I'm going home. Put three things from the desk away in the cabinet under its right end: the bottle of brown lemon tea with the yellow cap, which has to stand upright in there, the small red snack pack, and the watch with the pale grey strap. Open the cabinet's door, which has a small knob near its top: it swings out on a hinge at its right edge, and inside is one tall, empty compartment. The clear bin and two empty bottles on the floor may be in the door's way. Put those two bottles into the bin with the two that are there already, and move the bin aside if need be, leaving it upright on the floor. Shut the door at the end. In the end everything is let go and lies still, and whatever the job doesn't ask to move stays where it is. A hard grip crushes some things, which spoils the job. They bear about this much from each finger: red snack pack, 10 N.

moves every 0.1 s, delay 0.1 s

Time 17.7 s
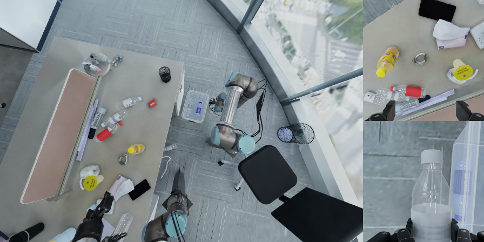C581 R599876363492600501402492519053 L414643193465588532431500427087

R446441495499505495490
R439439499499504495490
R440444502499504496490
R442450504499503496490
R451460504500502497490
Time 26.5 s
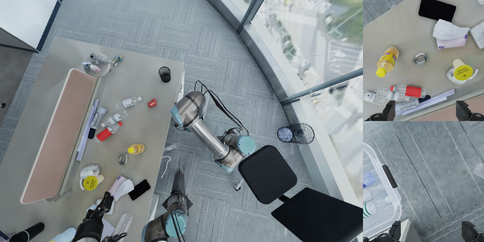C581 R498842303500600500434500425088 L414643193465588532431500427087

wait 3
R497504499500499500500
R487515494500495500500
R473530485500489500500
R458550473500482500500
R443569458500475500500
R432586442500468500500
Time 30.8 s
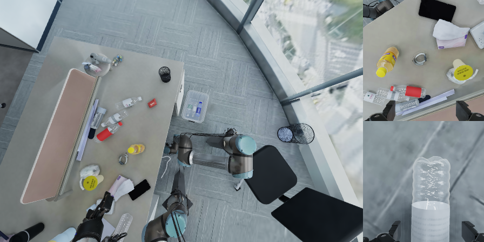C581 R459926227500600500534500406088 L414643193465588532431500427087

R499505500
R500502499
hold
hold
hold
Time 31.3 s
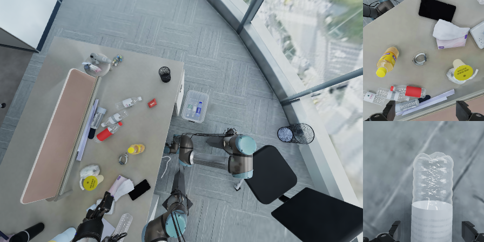C581 R459928227500600500534500406088 L414643193465588532431500427087

hold
hold
hold
R498499501
R497498501
R497499501
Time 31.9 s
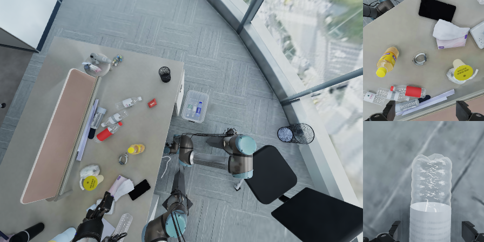C581 R459928227500600500534500406088 L414643193465588532431500427087

R498499501
hold
hold
R500500500500500500460
R500500500500500500460
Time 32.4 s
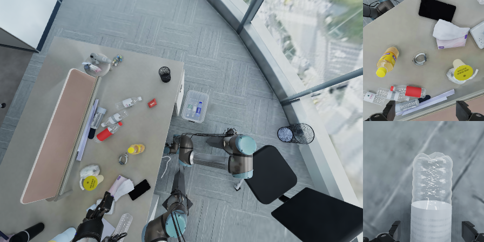C581 R459928227500600500534500406088 L414643193465588532431500427087

R500500500500500500460
hold
R500500500500500500460
R500500500500500500460
R501501500500500500460
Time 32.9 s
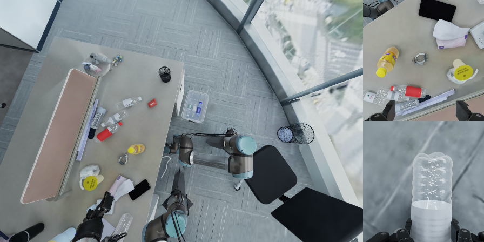C581 R459928227500600500534500406055 L414643193465588532431500427087

R501501500500500500460
R501501500500500500460
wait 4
R501489500
R501477500
R503456504500502499490
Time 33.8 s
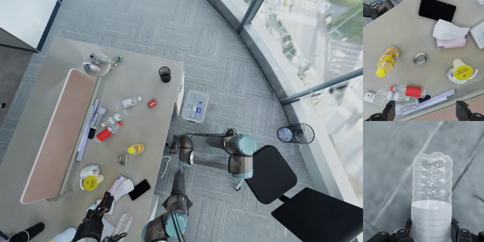C581 R459928227500600500534500406055 L414643193465588532431500427087

R502437508500504500490
R511429521500510500490
R520426533500516500490
R529430545500523500490
R535435554500527500490
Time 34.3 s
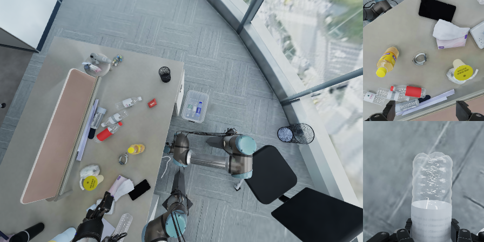C581 R462911231501600500528500404055 L414643193465588532431500427087

R528451544500522501490
R530454547500524501490
R531454549500525501490
R535451555500528501490
R538448560500530500490
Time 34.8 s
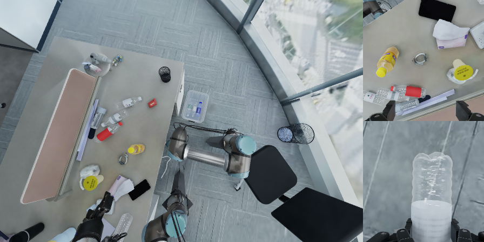C581 R472896246500600500502500400055 L414643193465588532431500427087

R540446563500531500490
R531458548500524500490
R531457549500525500490
R533456550500525501490
R536452556500528501490
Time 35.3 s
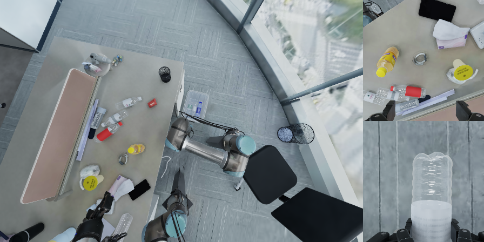C581 R483882262501600500474500404055 L414643193465588532431500427087

R539449561500530501490
R541447563500532500490
R531458549500524500490
R532458549500525500490
R533457551500525500490
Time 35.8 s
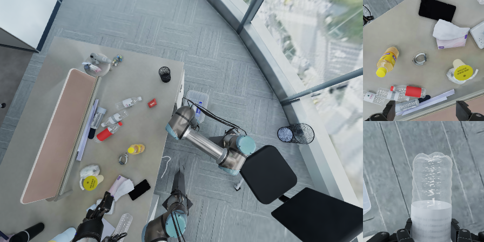C581 R495868279500600500447500415055 L414643193465588532431500427087

R536453556500528500490
R539449561500530500490
R541447564500532500490
R532458549500524501490
R533458550501525501490
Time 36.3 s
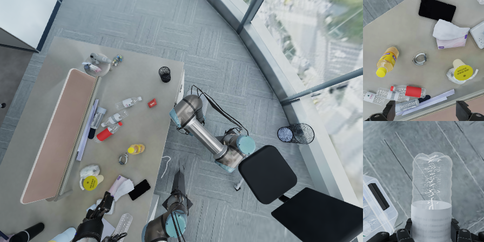C581 R506855296501600499425500434055 L414643193465588532431500427087

R533457550501525501490
R535454554501527500490
R535455554500527500490
R534457551500525500490
R529464543500521500490
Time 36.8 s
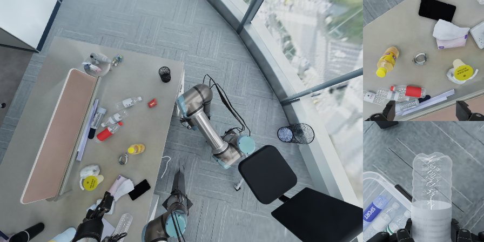C581 R516842311500600500410500457055 L414643193465588532431500427087

R523470535500517500490
R516479524500512500490
R509487515500507500490
R505492508500504500490
R502495504
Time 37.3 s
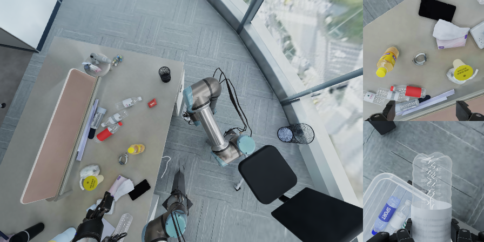C581 R523834320500600500404500472055 L414643193465588532431500427087

R501497502
R500498502
R500498501
hold
hold
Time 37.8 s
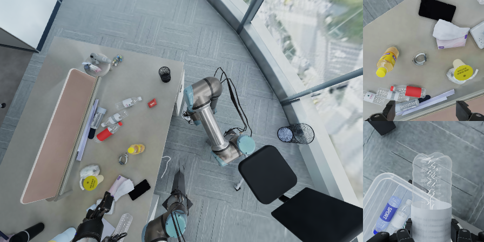C581 R523833321500600500404500473055 L414643193465588532431500427087

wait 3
R500505503
R501516512500503500490
R504534526500506500490
R510555540500511500490
R516577554500515500490
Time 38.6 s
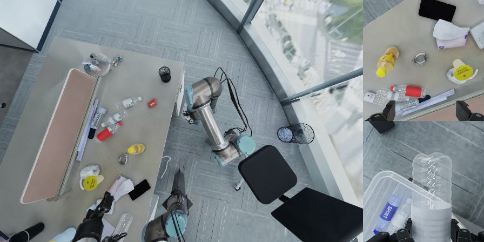C581 R524836324500600500403500475055 L414643193465588532431500427087

R524596563500518500490
R533612567500521500490
R529590551500517500490
R535597548500518500490
R542602544500519500490
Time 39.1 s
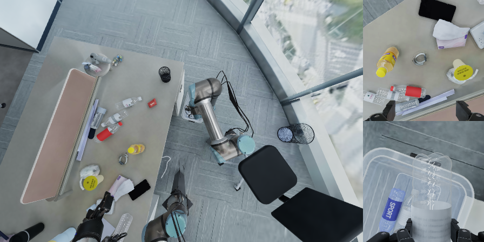C581 R530863342500600500400500493055 L414643193465588532431500427087

R549611541500521500490
R541589530500516500490
R543589524499517500490
R543585517499516500490
R543583513499516500490
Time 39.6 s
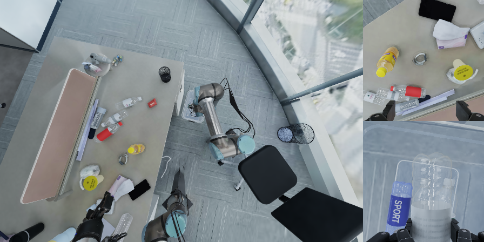C581 R543891353500600500401500511055 L414643193465588532431500427087

R540574508500514500490
R531557504500511500490
R521538501500507500490
R512523499500505500490
R507513498
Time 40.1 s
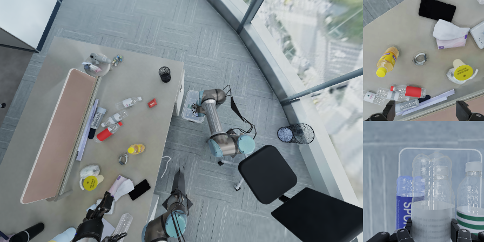C581 R553911356500600500403500524055 L414643193465588532431500427087

R503507498
R502504498
R501502498
R501502498
hold
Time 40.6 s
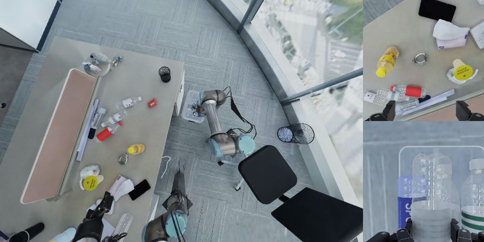C581 R554913356500600500404500526055 L414643193465588532431500427087

hold
hold
hold
hold
R500499501500499500514
R500499501500499500514
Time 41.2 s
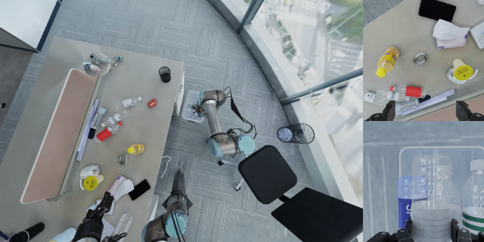C581 R554914356500600500404500527055 L414643193465588532431500427087

R500499501500499500514
R500499501500500500514
R500499501500500500511
hold
hold
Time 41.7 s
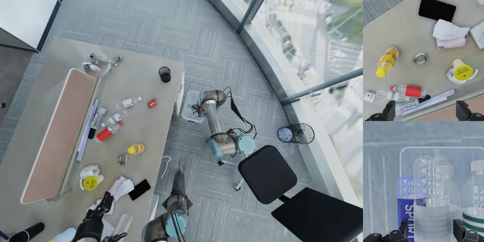C581 R554913356500600500403500526068 L414643193465588532431500427087

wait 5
R500489499
R500478500
R499458500
R499442501
R501429501
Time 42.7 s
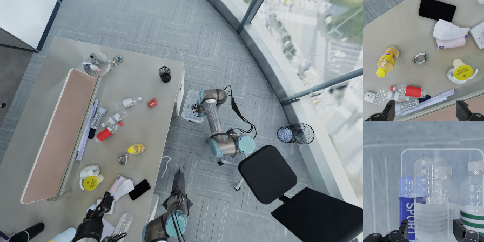C581 R554909356500600500403500526068 L414643193465588532431500427087

R504421502
R519421499
R533424496
R546430492
R554437489
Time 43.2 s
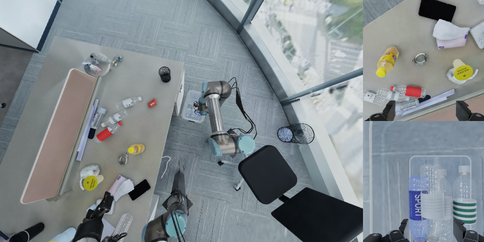C581 R558886356500600500403500526068 L414643193465588532431500427087

R554446488
R552454488
R544463489
R536471491
R525480494
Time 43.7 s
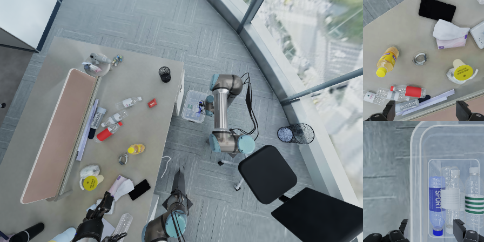C581 R573871353500600500403500526068 L414643193465588532431500427087

R515488496
R508493498
R504497499
R502498500
hold
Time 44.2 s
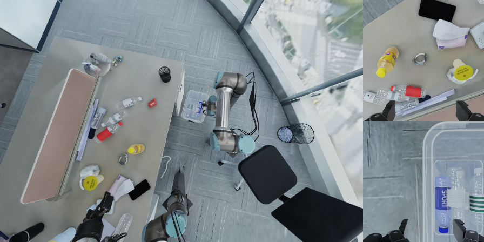C581 R578867351500600500403500526068 L414643193465588532431500427087

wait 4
R500515501
R500546502
R500577501
R500584498
R500568496
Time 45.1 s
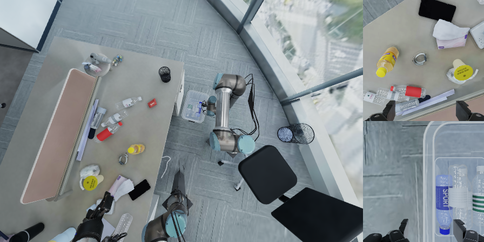C581 R579875352500600500403500526068 L414643193465588532431500427087

R500546496
R500526496
R500514497
R499507497
R499504497
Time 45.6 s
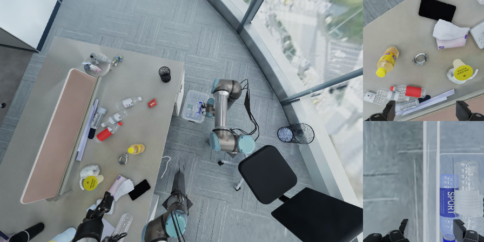C581 R579888352500600500403500526068 L414643193465588532431500427087

R499502498
hold
hold
hold
hold
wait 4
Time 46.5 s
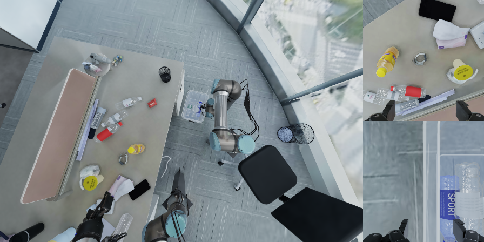C581 R578889351500600500403500526068 L414643193465588532431500427087

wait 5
R501500500500499500460
R501500500500499500460
R501500500500499500460
hold
R500500500500500500460
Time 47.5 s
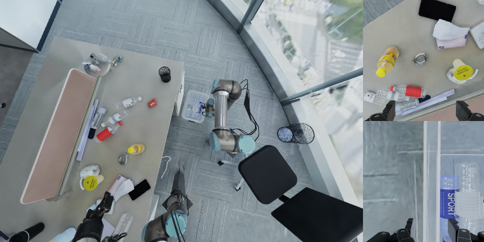C581 R579889351500600500403500525047 L414643193465588532431500427087

R500500499500500500461
R500500499500500500473
R500500499500500500473
R500501499500500500477
R500501500500500500477
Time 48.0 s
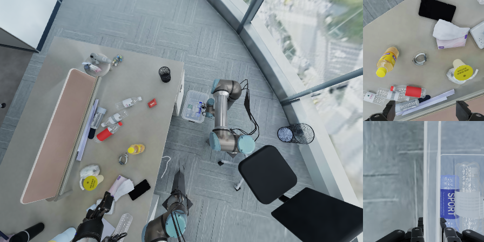C581 R579889351500600500403500525024 L414643193465588532431500427087

R500501500500500500477
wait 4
R501490499
R501480499
R508469496
R514461496
R523460492
R530462489
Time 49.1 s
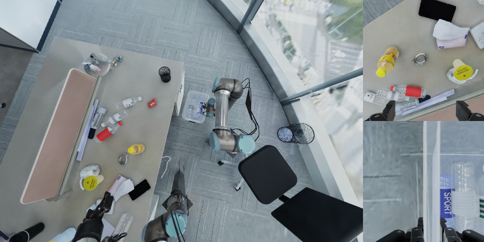C581 R580883350500600500403500525024 L414643193465588532431500427087

R528470490
R524478491
R519484494
R514488495
R512491497
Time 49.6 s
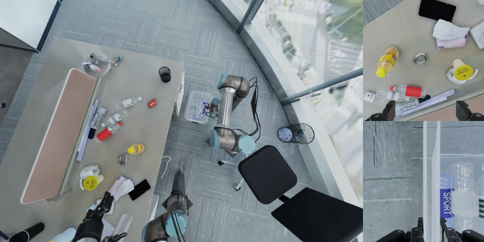C581 R588875347500600500403500525025 L414643193465588532431500427087

R510492497
R509493498
R508494498
R507494499
R506495499
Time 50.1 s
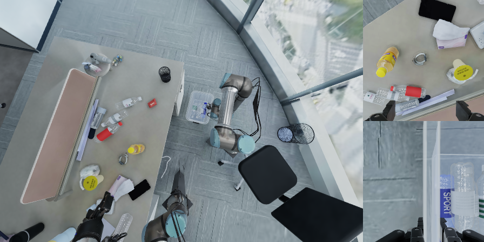C581 R590873346500600500403500525025 L414643193465588532431500427087

R505495500
R504495500
R504496500
R504496500
R504496500
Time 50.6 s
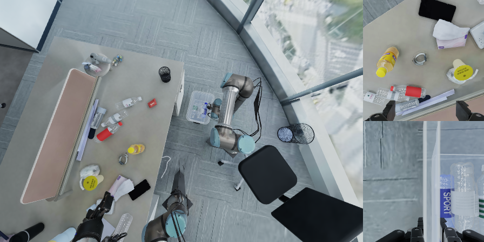C581 R592872345500600500403500525025 L414643193465588532431500427087

R504496500
R504496500
R504496500
R503496500
R503496500
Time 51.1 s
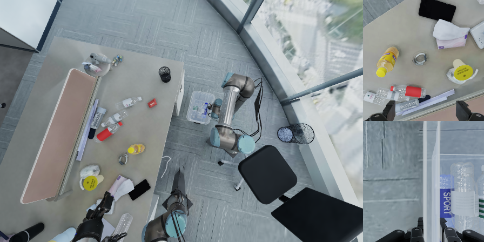C581 R593871344500600500403500525025 L414643193465588532431500427087

R503497500
R503497500
R503497500
R503497501
R502497501
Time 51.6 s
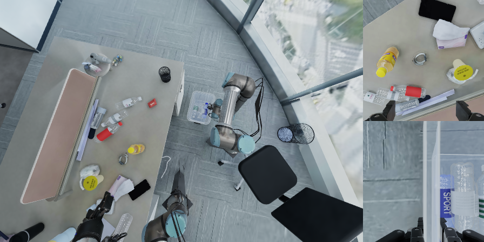C581 R594871344500600500403500525025 L414643193465588532431500427087

R501498502
R501498502
R501498502
R500498501
R500499501
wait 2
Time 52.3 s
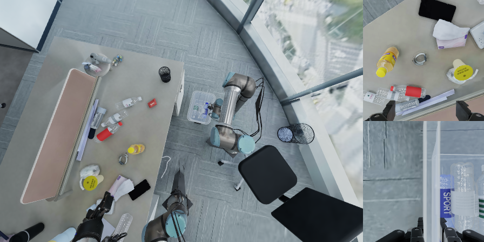C581 R595870344500600500403500525025 L414643193465588532431500427087

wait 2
R509501498
R534503492
R565505481
R593507467
R608508454
R605508447500501500490
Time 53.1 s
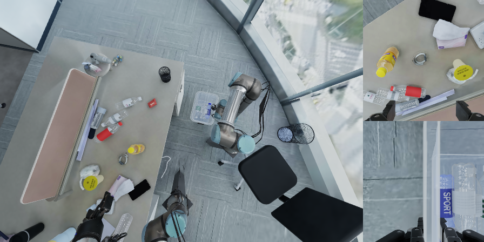C581 R608871341500600500403500525025 L414643193465588532431500427087

R585506451
R557505463
R533503476
R516502486
R507501492
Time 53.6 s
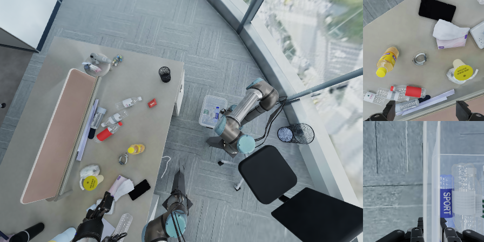C581 R631872329500600501403500526025 L414643193465588532431500427087

R502501495
R500501497
R499501498
R499501499
hold
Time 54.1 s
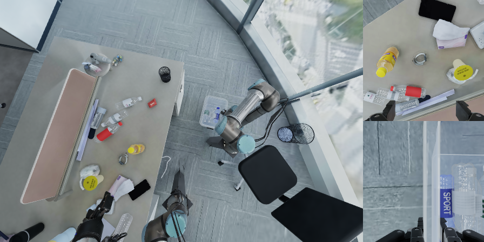C581 R633873328500600500403500526025 L414643193465588532431500427087

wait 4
R512510497
R538532487
R562553475
R568559470
R554547474
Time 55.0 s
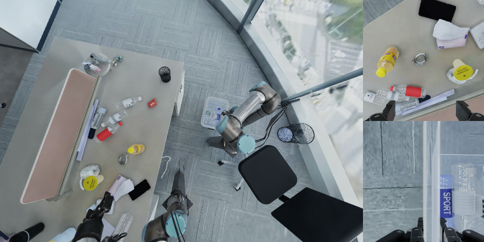C581 R640879325500600500403500526025 L414643193465588532431500427087

R536531481
R519517489
R510509494
R505504497
R502502498
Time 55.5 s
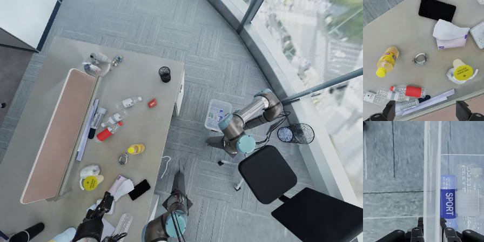C581 R650889320500600500403500526024 L414643193465588532431500427087

hold
hold
R497499500
R497499500
R497499500
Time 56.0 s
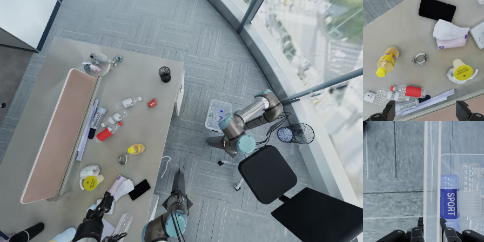C581 R651889320500600501403500526024 L414643193465588532431500427087

R497499500499500500527
R497499500499500500527
R497499500499500500527
R496499500499500500527
R497498501500500500518
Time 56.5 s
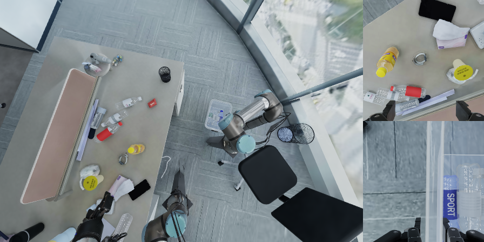C581 R651889319500600500403500526039 L414643193465588532431500427087

R497498501
R497498501
R498498501
R499498501
R501499501
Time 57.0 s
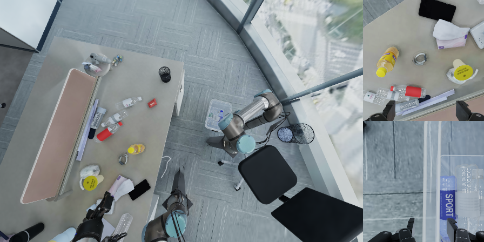C581 R650889319500600500403500526051 L414643193465588532431500427087

R501499501
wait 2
R501488500
R501475500
R493455502500498501492
R486438505500496501492
R468432511501490501492
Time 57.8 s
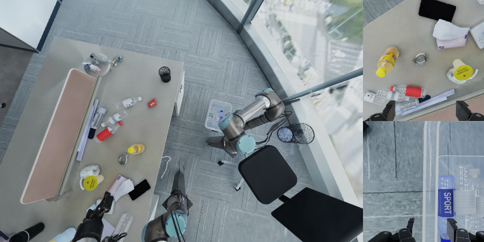C581 R651885320500600500403500526051 L414643193465588532431500427087

R453431516502485501490
R439434520503480502500
R449452516503484502500
R445454517503482502500
R441454519503481502500
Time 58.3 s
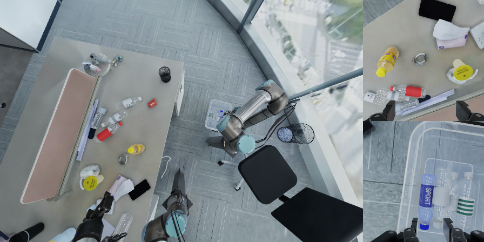C581 R637864325498600502401498511041 L414643193465588532431500427087

R435451521503479502500
R429447523503477502500
R444459518503482502500
R442457518503481502500
R440456519503481502500
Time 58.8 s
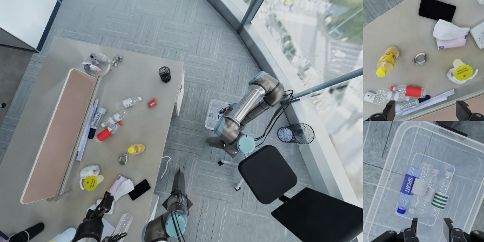C581 R619850331495600505401496491041 L414643193465588532431500427087

R434451521503479502500
R428447523503477502500
R443459517502482502500
R441457518503481502500
R440456518503481502500
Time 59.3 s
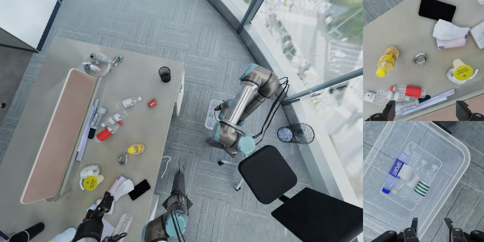C581 R601836338492599507405495470041 L414643193465588532431500427087

R434451521503479502500
R428447522503477502500
R443459517502482501500
R441458517503481502500
R440456518503480502500
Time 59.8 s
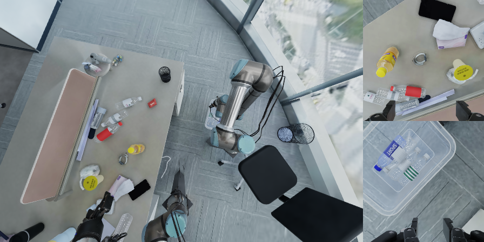C581 R582822344489599508413494451041 L414643193465588532431500427087

R434451520503478502500
R428447522503477502500
R444458517503482501500
R442457518503482502500
R440456519503481502500
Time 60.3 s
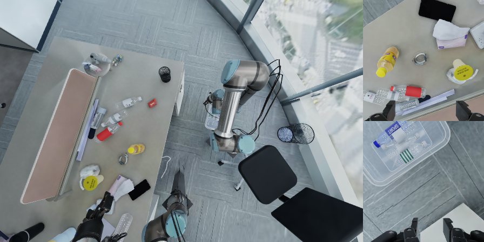C581 R564808350485599509426495433041 L414643193465588532431500427087

R434451522503479502500
R428447524503477502500
R444458518503482502500
R442457518503481502500
R440455519503480502500
